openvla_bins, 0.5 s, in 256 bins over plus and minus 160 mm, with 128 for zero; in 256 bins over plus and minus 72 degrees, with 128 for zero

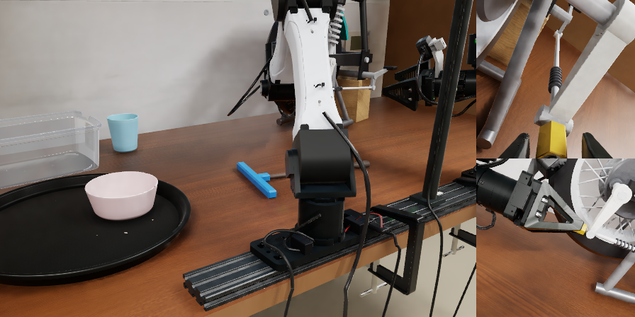R 349 -167 984, -83 -10 55, 52 -46 72, 95. L 206 -176 1119, 68 -10 73, 66 -34 -67, 30. Camera 329, -1 -95 -31

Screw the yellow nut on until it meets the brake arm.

128 128 128 128 128 128 255 128 128 128 141 126 142 20
